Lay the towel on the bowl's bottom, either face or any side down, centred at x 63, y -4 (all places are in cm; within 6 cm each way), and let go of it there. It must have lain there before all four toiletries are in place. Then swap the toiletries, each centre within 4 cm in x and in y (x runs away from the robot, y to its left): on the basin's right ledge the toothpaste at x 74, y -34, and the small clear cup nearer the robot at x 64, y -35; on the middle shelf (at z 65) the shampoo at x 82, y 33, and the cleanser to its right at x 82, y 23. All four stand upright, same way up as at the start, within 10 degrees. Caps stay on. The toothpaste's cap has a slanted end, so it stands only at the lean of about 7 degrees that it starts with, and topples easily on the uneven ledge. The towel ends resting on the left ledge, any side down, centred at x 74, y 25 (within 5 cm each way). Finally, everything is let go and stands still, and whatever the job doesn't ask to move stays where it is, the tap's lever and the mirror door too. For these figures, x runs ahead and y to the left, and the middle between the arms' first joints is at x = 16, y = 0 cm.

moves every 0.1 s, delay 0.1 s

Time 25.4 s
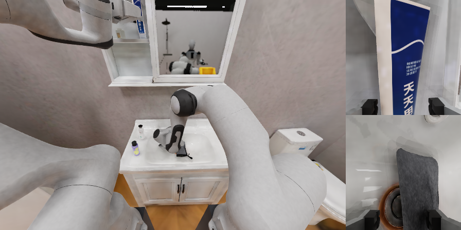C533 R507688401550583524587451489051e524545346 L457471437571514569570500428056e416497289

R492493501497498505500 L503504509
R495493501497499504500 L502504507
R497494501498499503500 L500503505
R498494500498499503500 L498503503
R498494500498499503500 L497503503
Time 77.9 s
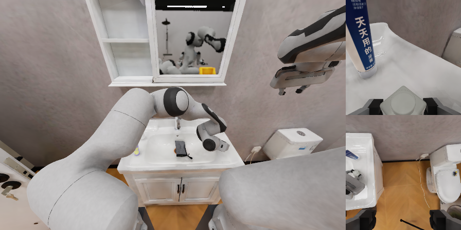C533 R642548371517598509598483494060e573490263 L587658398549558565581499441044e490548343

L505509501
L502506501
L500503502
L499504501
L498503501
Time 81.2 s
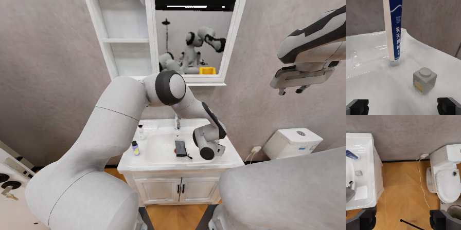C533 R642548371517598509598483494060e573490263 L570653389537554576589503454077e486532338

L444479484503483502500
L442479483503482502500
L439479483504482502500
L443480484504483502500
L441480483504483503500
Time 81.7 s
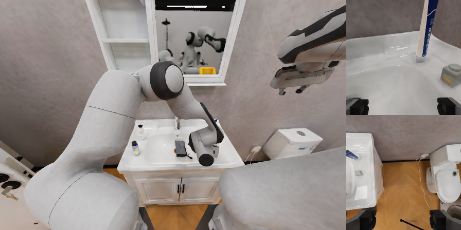C533 R642548371517598509598483494060e573490263 L554651386520551584596505474077e483526335

L439480482504482503500
L442480483503483502500
L439480482503483502500
L437480482504482502500
L440481483504483502500
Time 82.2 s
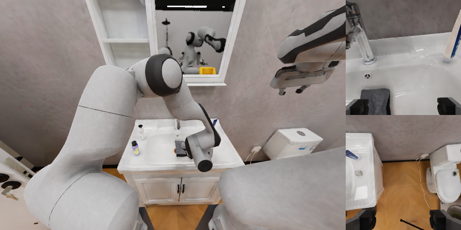C533 R642548371517598509598483494060e573490263 L539650383503547588600507493077e482521332

L439481482504482503500
L437482482504482503500
L440482482504483503500
L438482482504483502500
L436482482504482502500
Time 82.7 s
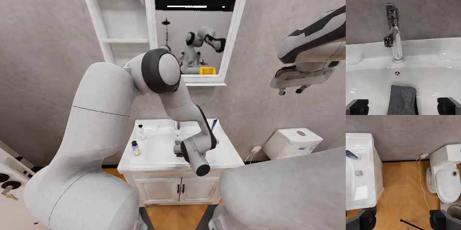C533 R642548371517598509598483494060e573490263 L522648380484542589599508514077e481518330

L438483482504483502500
L437483482504482503500
L436483481504482503500
L438483482503483503500
L437483482504482502500
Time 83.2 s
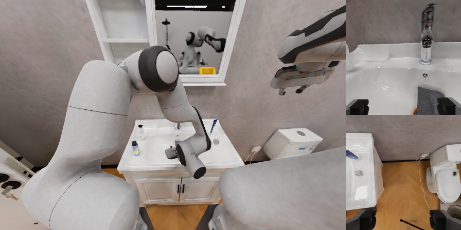C533 R642548371517598509598483494060e573490263 L505648376466538586594508534077e479517330

L436483481504482502500
L438483481504482502500
L437484480504482503500
L436484479504482503500
L439484480504483503500
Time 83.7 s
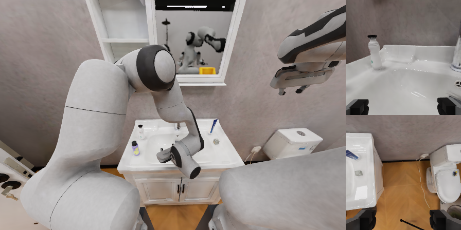C533 R642548371517598509598483494060e573490263 L488647373449533579585507552077e477516330

L438484479503482502500
L438484479504481502500
L440484479503482502500
L442484479503483502500
L447484479503484502500
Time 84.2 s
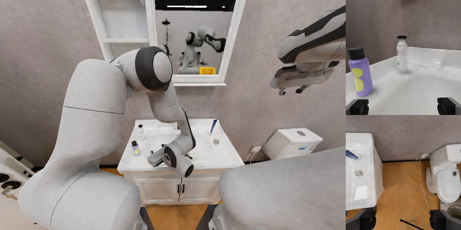C533 R642548371517598509598483494060e573490263 L470647369434529569573504568077e474516332

L452483479503486502500
L459483480502488502500
L464484481502489502500
L469484482501491502500
L472484483501492502500
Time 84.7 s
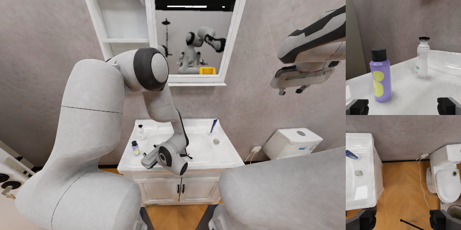C533 R642548371517598509598483494060e573490263 L459647367425527561564502577077e471517333

L474484483501493502500
L475484483501493502500
L476484483500493502500
L476484483500493502500
L478484483500493501500
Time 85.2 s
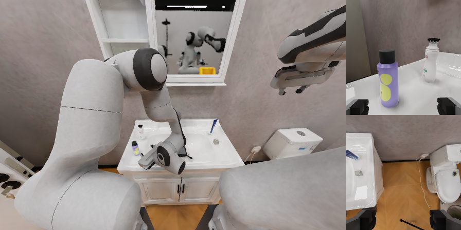C533 R642548371517598509598483494060e573490263 L454647366422525558560502580077e470517334

L481485484500494501500
L484485484500495501500
L486485485500496501500
L486485485499496501500
L487485485499496502500
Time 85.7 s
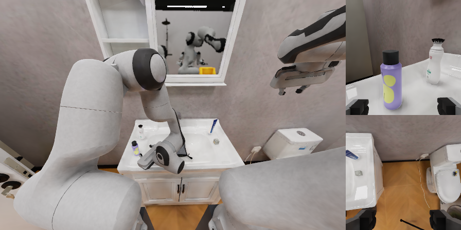C533 R642548371517598509598483494060e573490263 L452647365421525556558501581077e469517334

L487485485499496502500
L487485485499496502500
L487485485499496502500
L487485485499496502500
L489485488
L490486490
L491488491
L492488491
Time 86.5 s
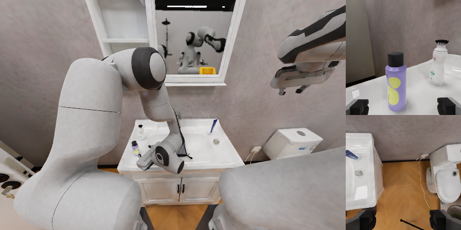C533 R642548371517598509598483494060e573490263 L451646364420525555557501582077e469516333

L492489491
L492489491
L492489491
L492489491
L492489491
L493490493
L496492495
L499495497
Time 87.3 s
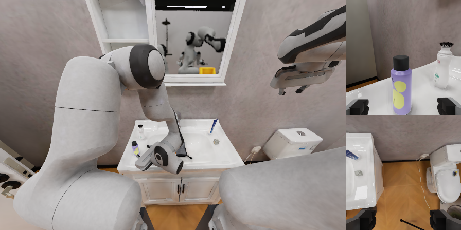C533 R642548371517598509598483494060e573490263 L449644362419524553555502583077e468514332

L501498499
L503500499
L503501499
L503502499
L493505506
L483508512499501499500
L474512519
